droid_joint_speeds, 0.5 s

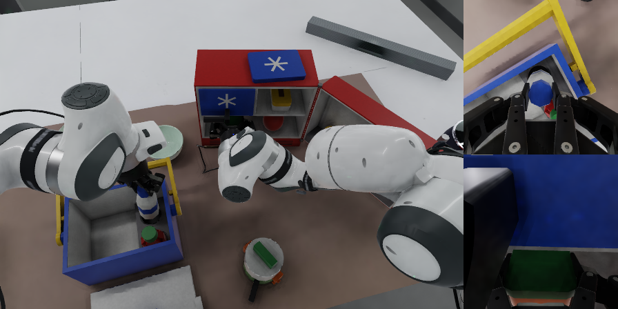R joints 17 33 10 -103 -120 134 136, 752 -142 91, 93 -19 -30, -20 -98 0, 67. L joints -16 3 -16 -113 1 119 -1, 512 140 168, 4 -2 -100, -47 -88 0, 35. Camera 135 9 834, 54 -13 -83, -23 -97 0

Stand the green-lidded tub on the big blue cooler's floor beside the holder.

[0.00, 0.00, 0.00, 0.00, 0.00, 0.00, 0.00, 0.69, 0.01, 0.00, -0.01, 0.00, 0.01, -0.01, 0.00, 1.00]
